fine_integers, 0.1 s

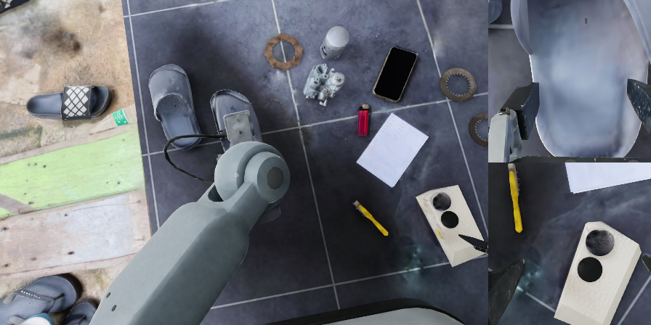R 203 -307 153, 25 17 -95, 56 -83 0, 101. L 432 127 70, 27 0 -96, 3 -100 0, 70. Camera 323 139 714, 14 -2 -99, -19 -98 -1
20272,-30666,15280,-28869,-8866,-4412,10099,43182,12661,6985,31110,475,4343,6982

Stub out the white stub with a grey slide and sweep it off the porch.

20291,-30661,15302,-28874,-8866,-4408,10135,50278,13027,6585,31194,471,4373,2954
